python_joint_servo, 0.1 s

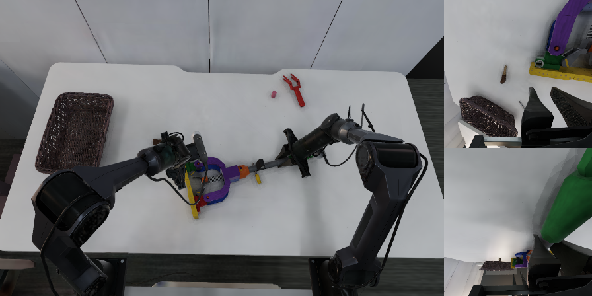R joints -3 124 -68 37 53 45, 338 -209 21, -12 52 -84, -97 -26 -2, 21. L joints -39 107 -60 24 45 14, 305 140 89, 25 16 -96, -90 -33 -29, 35. Camera -9 15 903, 41 -3 -91, -1 -100 3
right.servo_j([-0.048, 2.164, -1.189, 0.639, 0.926, 0.789])
right.gripper.move(0.021)
left.servo_j([-0.679, 1.864, -1.051, 0.419, 0.779, 0.242])
left.gripper.move(0.035)

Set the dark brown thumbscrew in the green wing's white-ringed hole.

right.gripper.move(0.000)
left.servo_j([-0.582, 1.887, -1.118, 0.289, 0.808, 0.025])
